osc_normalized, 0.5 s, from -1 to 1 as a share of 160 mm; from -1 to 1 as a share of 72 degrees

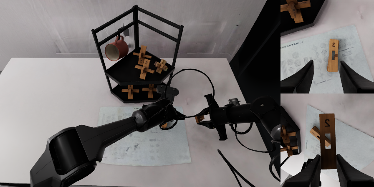R 283 -222 152, 27 47 -84, -85 -28 -43, 24. L 329 -85 119, 47 -13 -87, -27 -96 0, 40. Camera 10 2 715, 57 2 -82, 2 -100 -1

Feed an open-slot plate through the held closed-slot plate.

[0.081, -0.133, 0.285, 0.139, -0.133, -0.134, 0.75, -0.061, -0.040, -0.227, 0.009, 0.007, -0.015, 0.20]
